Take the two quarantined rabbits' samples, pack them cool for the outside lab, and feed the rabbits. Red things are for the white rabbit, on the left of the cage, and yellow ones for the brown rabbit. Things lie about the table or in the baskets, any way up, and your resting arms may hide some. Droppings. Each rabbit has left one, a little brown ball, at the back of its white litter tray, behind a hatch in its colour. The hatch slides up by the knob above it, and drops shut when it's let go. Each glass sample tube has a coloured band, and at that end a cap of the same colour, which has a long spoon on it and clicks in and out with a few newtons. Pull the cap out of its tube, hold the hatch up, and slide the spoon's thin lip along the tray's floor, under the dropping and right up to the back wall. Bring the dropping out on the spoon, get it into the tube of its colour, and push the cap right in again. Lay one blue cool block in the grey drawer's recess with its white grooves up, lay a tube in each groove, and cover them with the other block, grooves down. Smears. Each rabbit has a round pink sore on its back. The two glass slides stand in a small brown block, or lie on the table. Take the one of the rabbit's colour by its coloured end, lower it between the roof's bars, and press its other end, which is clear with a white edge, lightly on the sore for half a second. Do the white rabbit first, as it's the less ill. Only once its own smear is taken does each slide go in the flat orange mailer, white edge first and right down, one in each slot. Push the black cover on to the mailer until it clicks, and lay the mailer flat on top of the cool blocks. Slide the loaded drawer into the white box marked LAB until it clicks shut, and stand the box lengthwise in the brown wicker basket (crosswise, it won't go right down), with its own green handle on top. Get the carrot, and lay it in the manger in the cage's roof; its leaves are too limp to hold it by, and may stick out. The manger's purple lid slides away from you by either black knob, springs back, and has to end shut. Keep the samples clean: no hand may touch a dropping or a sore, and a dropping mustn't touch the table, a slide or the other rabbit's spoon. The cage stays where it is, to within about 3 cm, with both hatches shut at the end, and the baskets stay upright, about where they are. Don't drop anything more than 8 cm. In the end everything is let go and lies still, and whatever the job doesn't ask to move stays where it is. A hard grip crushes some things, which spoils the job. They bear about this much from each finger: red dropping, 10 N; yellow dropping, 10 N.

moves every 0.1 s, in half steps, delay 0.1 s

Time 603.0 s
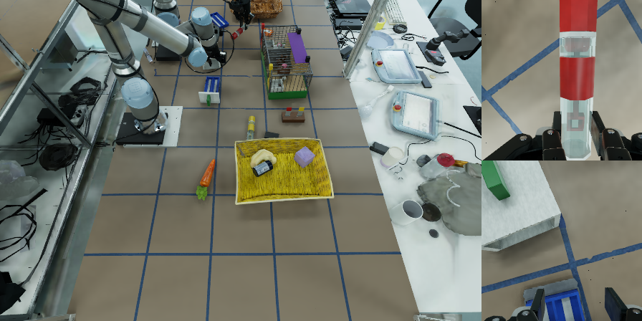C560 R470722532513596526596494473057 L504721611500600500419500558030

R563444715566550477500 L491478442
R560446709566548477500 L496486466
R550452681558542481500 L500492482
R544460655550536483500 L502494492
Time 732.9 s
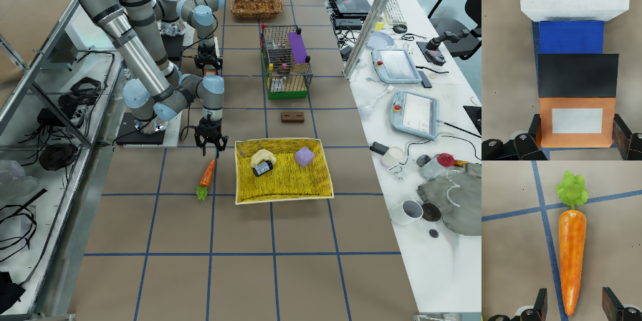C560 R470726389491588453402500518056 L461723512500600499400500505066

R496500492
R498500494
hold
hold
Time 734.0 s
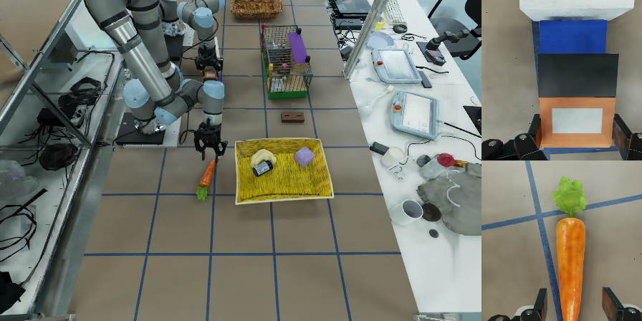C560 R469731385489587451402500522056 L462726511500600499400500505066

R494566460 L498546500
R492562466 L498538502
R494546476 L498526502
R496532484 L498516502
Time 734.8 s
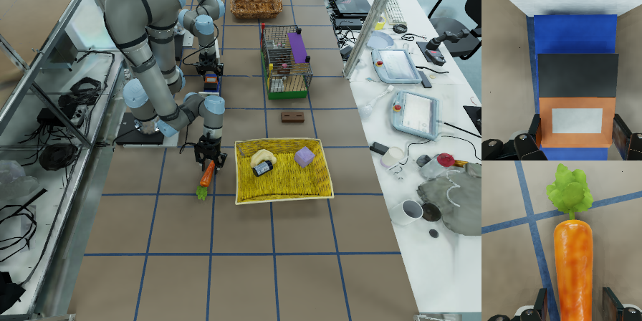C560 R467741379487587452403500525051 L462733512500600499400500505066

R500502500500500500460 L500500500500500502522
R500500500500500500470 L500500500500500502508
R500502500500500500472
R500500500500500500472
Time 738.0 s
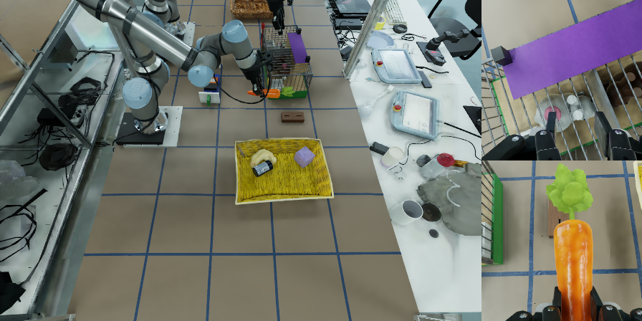C560 R528697456538592504507501400028 L555688554535593496475506403040

R638474690508372492490 L627500604488440486500
R638476690508372490490 L593500577492456490500
R638478690510372490490 L565500553494470494500
R636480690510372490490 L538500532498482496500
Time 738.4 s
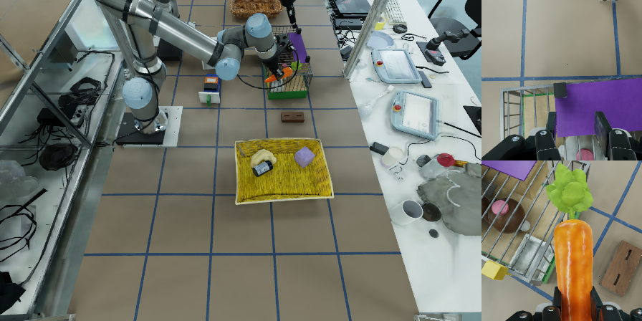C560 R545694478533591526557503418028 L571688567541591501501501400040

R636480690510372490490 L522500518498490498500
R632480686510374492490 L510500510500494498500
R628482680510378492490 L506500504
R610484659508392492490
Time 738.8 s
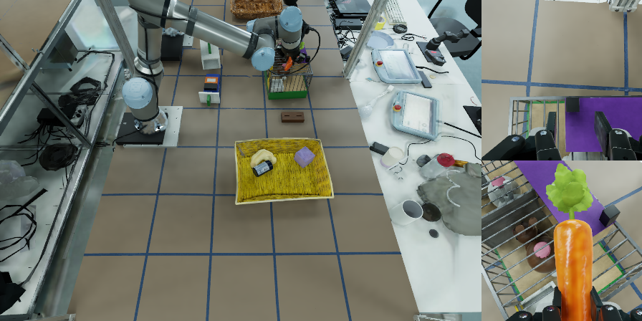C560 R561691500517589543591503459028 L574688570542591503507500400040

R596486637508408494490
R567490603506432494490
R547494573504452496490
R529496546502470498490
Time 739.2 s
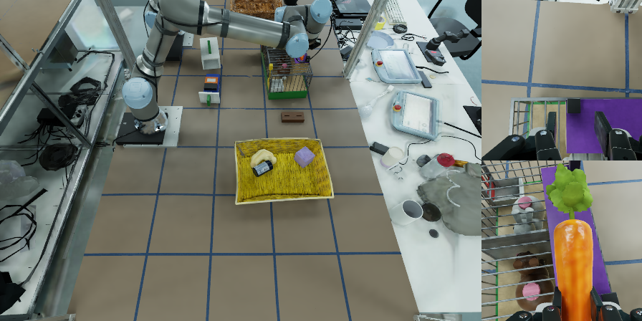C560 R574689517500587550600501497028 L575688570542591503507500400040

R516498528502482498490
R508500516500490500490
R504500508
R500500506
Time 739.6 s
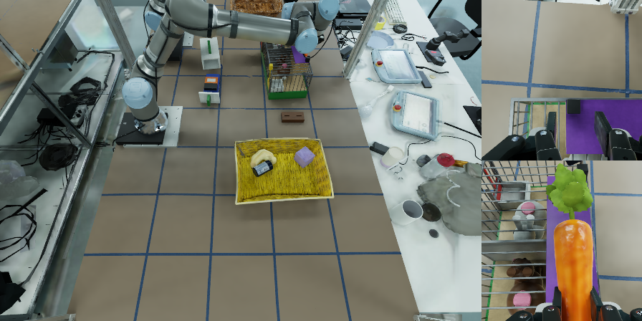C560 R576689521496587550600500507028 L575688570542591503508500400040

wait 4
L502508502
L506516502
L514534502
L524552504
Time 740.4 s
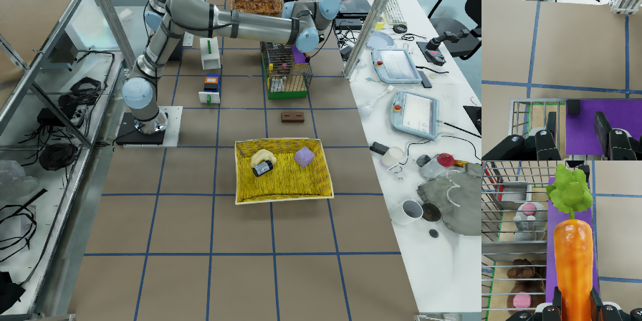C560 R576689522496587550600501508028 L575689570542591503508500400040

L526560504
L528562504
L522548502
L516532502
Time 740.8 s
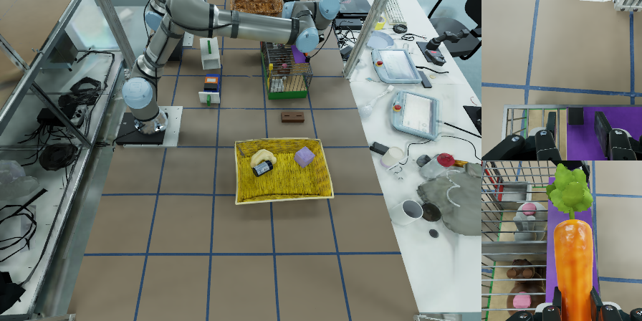C560 R576689522496587550600501508028 L578695570542591504508500400040

L510518500500500500460
L506508500500500500460
L502504500500500500460
hold
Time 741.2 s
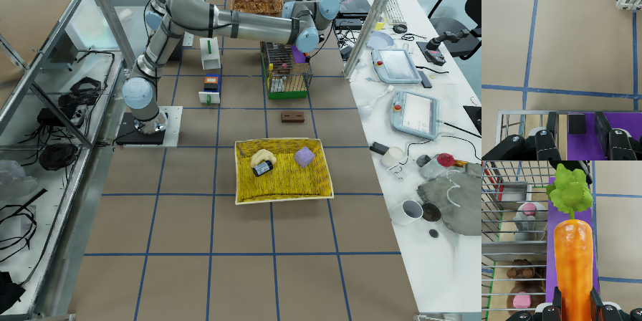C560 R576689522496587550600501508028 L579698570542591504508500400036

L506500502500500500468
L512500502500500500483
L528500504500500500483
L544500505500500500483
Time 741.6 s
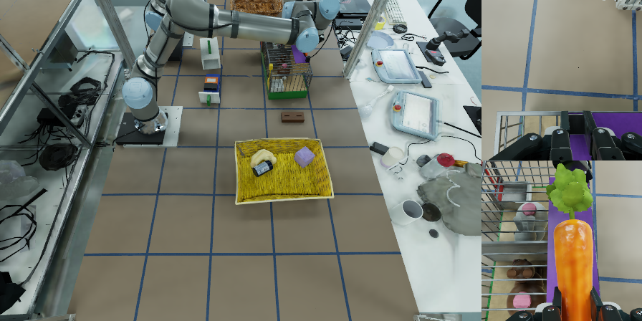C560 R576689522496587550600501508028 L580698570542591503507500400017

L558500505
L570500507
L574500507
L576500507
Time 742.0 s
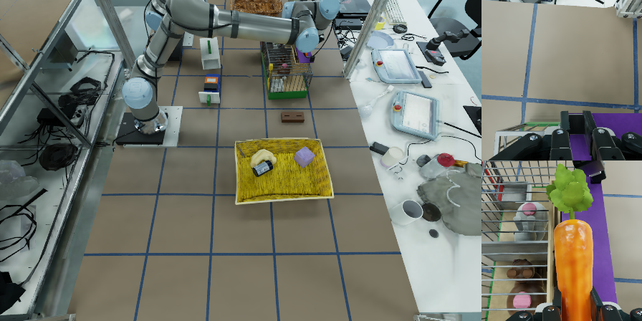C560 R576689522496587550600501508028 L586698571542591503507500400017

L564500507
L552500505
L536500504
L522502504
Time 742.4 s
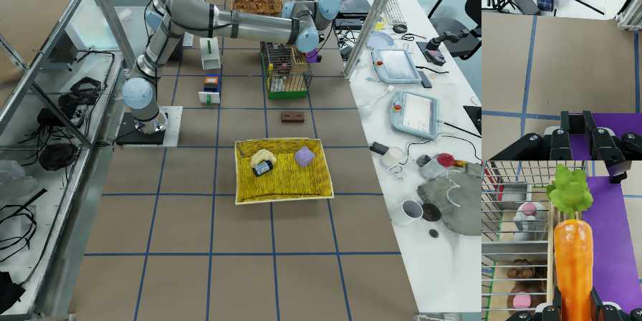C560 R576689522496587550600501508028 L594698571542591503507500400017

L512502502
L506502502
hold
hold
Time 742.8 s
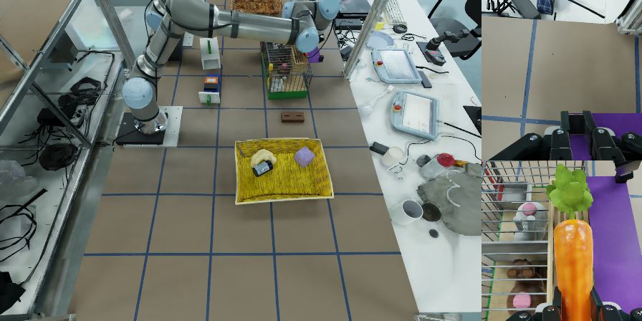C560 R576689522496587550600501508028 L596698571542591503507500400017

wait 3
R500506508494500498490
R500512516488500498490
R498528536472500496490
R497542556458500497490
R497554568448500497490
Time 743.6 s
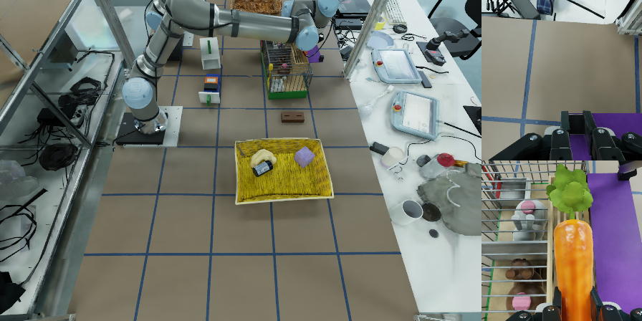C560 R576690523496589545600500508028 L596698571542591503507500400017

R495562576442500495490
R497564562448500495490
R497564548456500497490
R498560530466500496490
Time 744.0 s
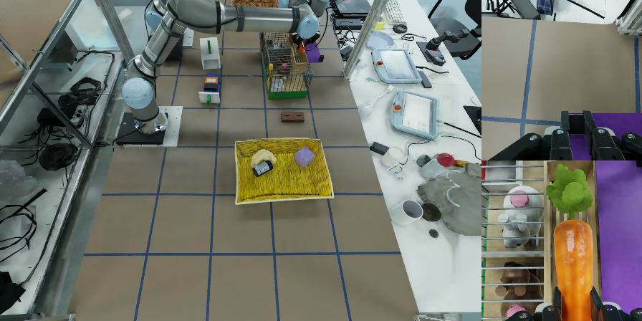C560 R576697531498597525600500508028 L596698571542591503507500400017

R498558518476500498490
R498546510482500498490
R500536506488500498490
R500524504492500498490
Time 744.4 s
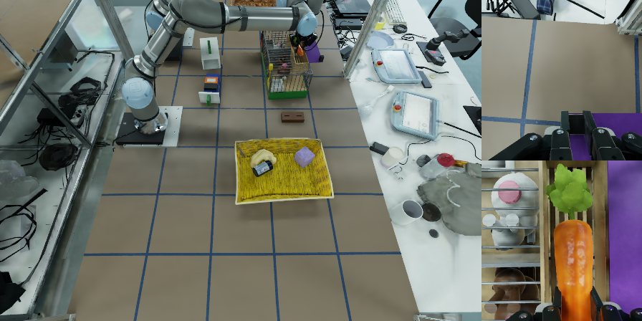C560 R575704534499599513600500507028 L596698571542591503507500400017

R500516502
R500510502498500500514
R500506500498500500507
R500504500500500500507
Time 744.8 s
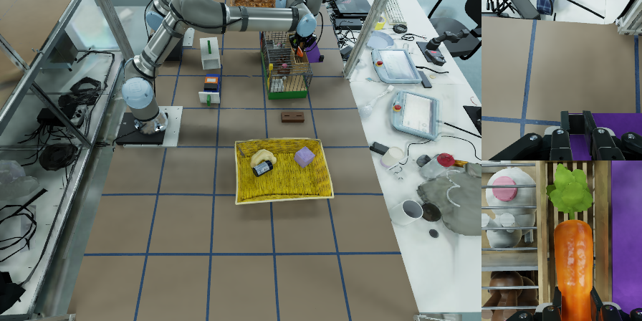C560 R575706534499599511600500507028 L596698571542591503507500400017

R500504500500500500507
R500504502500500500506
hold
hold
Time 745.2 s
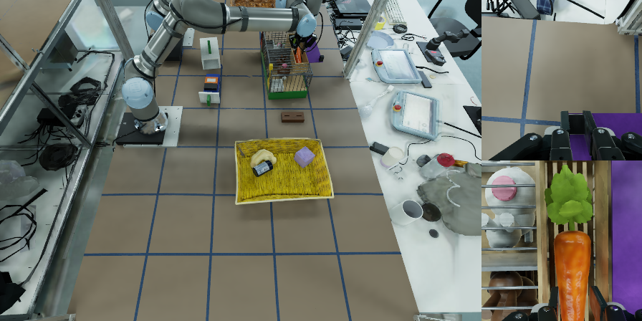C560 R575706534499599511600500507034 L596698571542591503507500400017

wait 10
R498490500
R498478500
R484452492
R468428484502502500500
R436422469502504500506 L486500500
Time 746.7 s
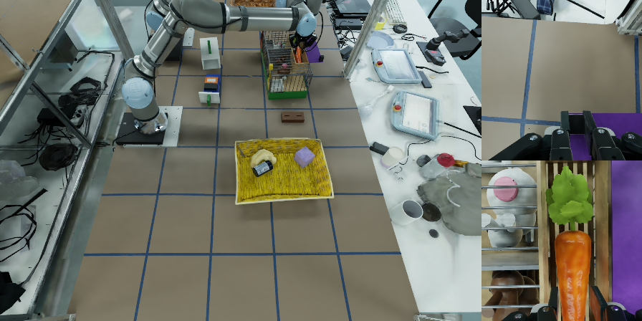C560 R575704534499599511600500507035 L596698571542591503507500400017

R405426453504506500506 L474500500
R369446434504508500506 L450502499
R341464418504508500506 L430502497
R319478408504508500500 L418502495
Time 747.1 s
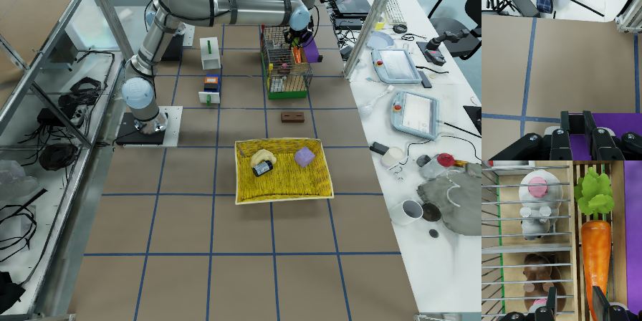C560 R565696529499599512600500505039 L594698571542591503507500400017

R305488400504508500500 L412502495
R297494398504508500500 L422502497
R293496396504506500500 L436502497
R293504396504506500500 L456500499500500500523
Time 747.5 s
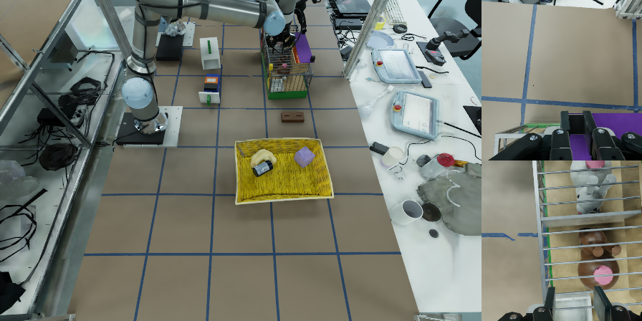C560 R542694517499599514600501501041 L584698570542591503507500400017

R295512396504506498500 L472500500500500500523
R299528398504504498500 L482500500500500500523
R301542400504504498500 L488498500500500500523
R305560402 L476486500500502500523
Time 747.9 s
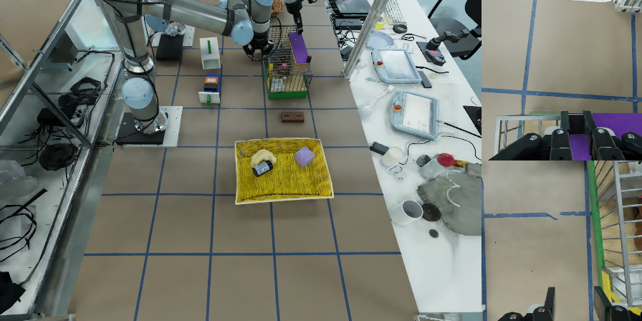C560 R517695505500599515600500499041 L580699570542591503507500400025

R307574404502504500500 L464468496500506500506
R311586404 L428452489500516500500
R311592406 L396444483500526500500
R315594408502504500500 L356450476500542498500
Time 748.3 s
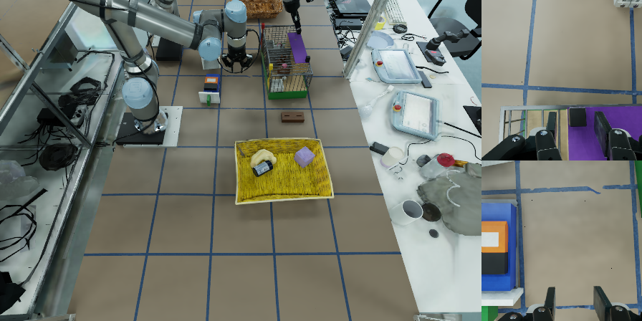C560 R494703493500599516600500497041 L576696570542591502505500400040

R319594410 L324460468498556498500
R339586420 L302472464498566496500
R357576430 L286484463498574496500
R393560447 L278496469498578496500
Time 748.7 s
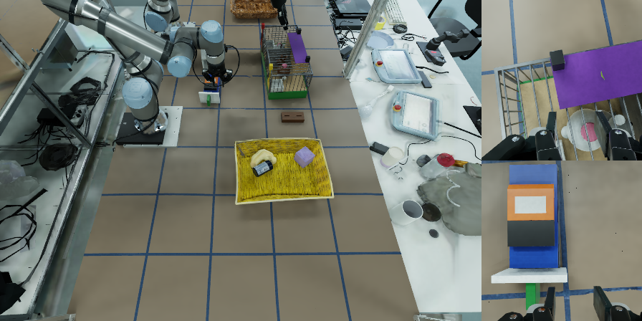C560 R473714481500599517600501496041 L557692567541591493484500401040

R422544463 L274506475498580496500
R450528477 L272518487498580496500
R470516488 L272530499498580496500
R484508494 L274542511498580496500
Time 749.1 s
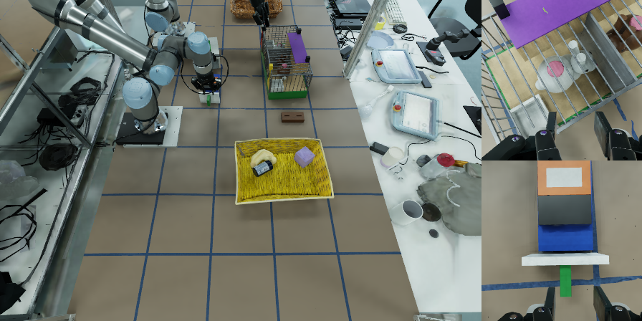C560 R462720476501599517600500496041 L530692564538590479452499412040

R492504498 L274550521496580496500
R496502498 L274558529496580496500
L276560533496580496500
L276564535496578496500
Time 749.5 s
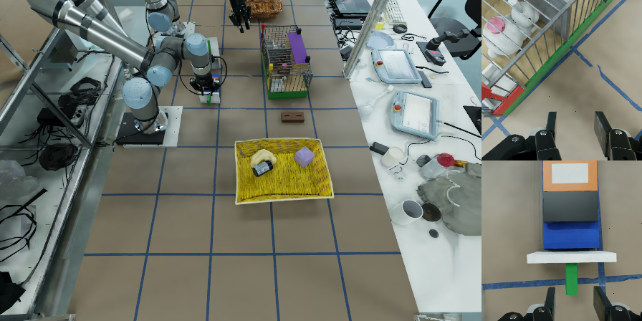C560 R461721476501599517600500496041 L503698567529590466426499433040

L276564535498578496500
L288562533498574496500
L298560530498572498500
L328552524498560498500
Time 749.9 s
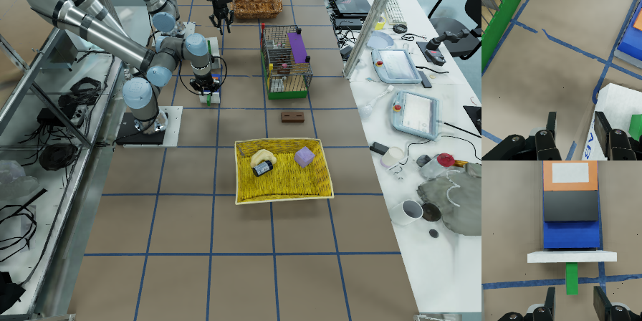C560 R460721476500599517600500496041 L477705571518589458408499460040

L356544520498552498500
L398532513498536498500
L432522509498524498500
L460514504498514500500
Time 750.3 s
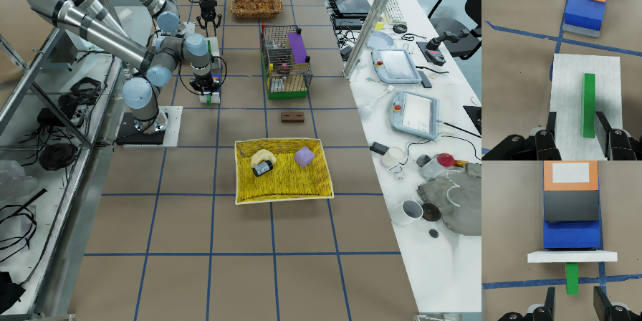C560 R460721476500599517600500496041 L459710574508589455402500482040

L478508502498508500500
L488504500
L494502500
hold
